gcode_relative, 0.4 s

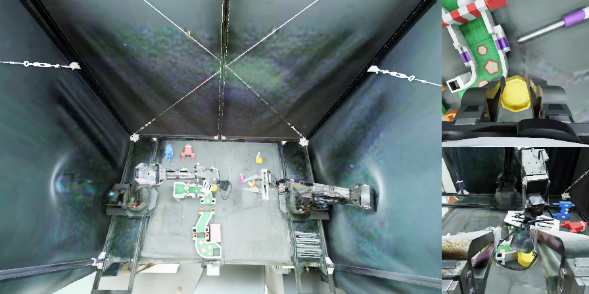R 36 -133 260, 2 99 -17, 100 -2 3, 31. L 96 72 68, 5 19 -98, 95 -31 -1, 28. Camera -234 9 1226, 45 -1 -90, 2 -100 2

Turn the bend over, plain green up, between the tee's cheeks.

T1 G91 G1 X-0.8 Y0.9 Z-0.7 A-0.2 B-0.1 C0.3 S31.6
T2 G91 G1 X-20.5 Y-9.6 Z3.8 A1.0 B-0.6 C-14.8 S28.1
